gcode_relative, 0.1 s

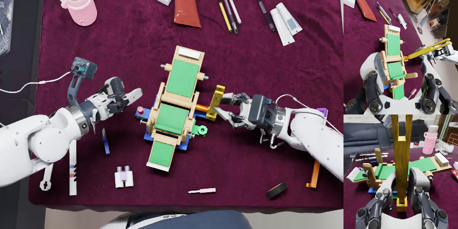R 433 -91 165, 25 97 6, 97 -25 1, 21. L 445 128 252, 60 -73 -33, -41 -63 66, 70. Camera 118 21 1326, 24 0 -97, 2 -100 0

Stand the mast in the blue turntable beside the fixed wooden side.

T1 G91 G1 X0.3 Y0.1 Z-1.0 A0.0 B0.0 C0.0 S0.0
T2 G91 G1 X0.0 Y0.0 Z0.0 A0.0 B0.0 C0.0 S69.9
